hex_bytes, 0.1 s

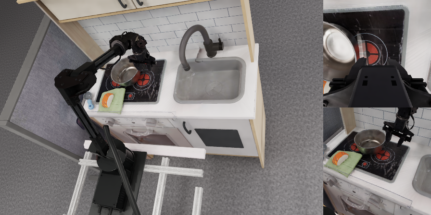R -361 772 617, -17 98 2, 96 18 -22, 30. Camera 914, -31 83 47, 93 36 0

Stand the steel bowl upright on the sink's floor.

80C79B8627FC81580D700
